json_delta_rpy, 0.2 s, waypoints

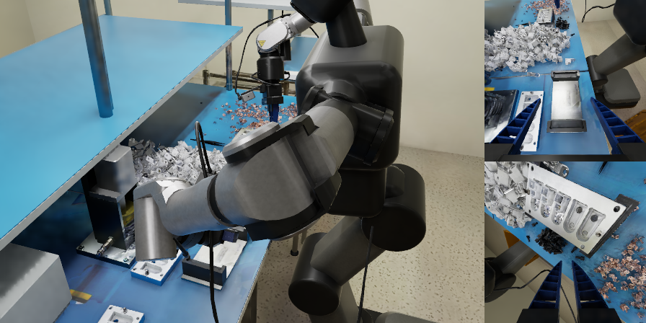R 232 -325 72, -17 40 -90, 38 -82 -43, 19. L 238 240 111, -5 -74 -67, -100 7 0, 102. Camera -49 917 755, 26 -81 -54, -95 -30 0

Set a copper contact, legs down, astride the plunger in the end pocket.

{"right": {"position": {"x": -34.9, "y": -5.8, "z": -25.0}, "rotation": {"roll": -18.3, "pitch": 4.7, "yaw": -18.8}, "grip": 0.19}, "left": {"position": {"x": -0.8, "y": 0.1, "z": 0.1}, "rotation": {"roll": 0.0, "pitch": 0.0, "yaw": -0.1}}}
